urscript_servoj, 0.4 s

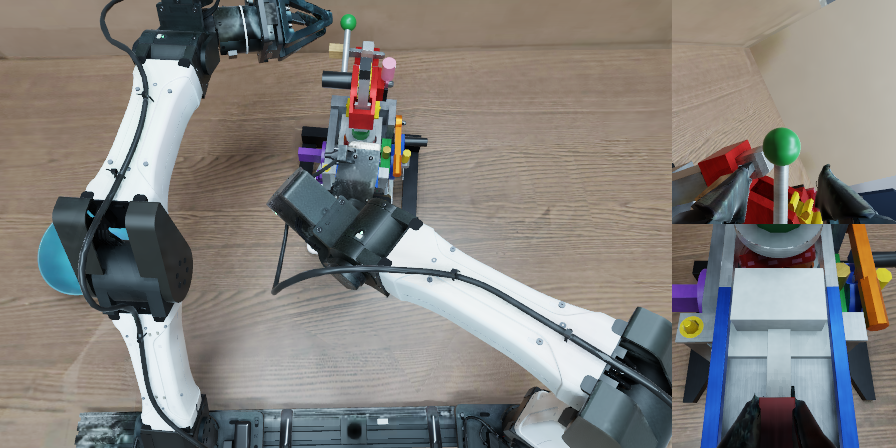R joints 52 99 79 -43 37 49, 337 -1 193, 70 -9 -71, -13 -99 0, 12. L joints -5 129 121 -18 70 -38, 539 41 321, 23 -96 -16, -42 -24 87, 31. Camera 65 26 792, 35 0 -94, -3 -100 -1
servoj([0.9091, 1.7295, 1.3733, -0.7447, 0.6521, 0.8570]) # right
rq_move(221) # right
servoj([-0.0907, 2.2557, 2.1153, -0.3202, 1.2130, -0.6599]) # left
rq_move(169) # left

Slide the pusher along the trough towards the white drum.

servoj([0.9091, 1.7295, 1.3734, -0.7446, 0.6521, 0.8555]) # right
rq_move(234) # right
servoj([-0.1283, 2.2847, 2.1405, -0.2783, 1.1783, -0.7014]) # left
rq_move(171) # left
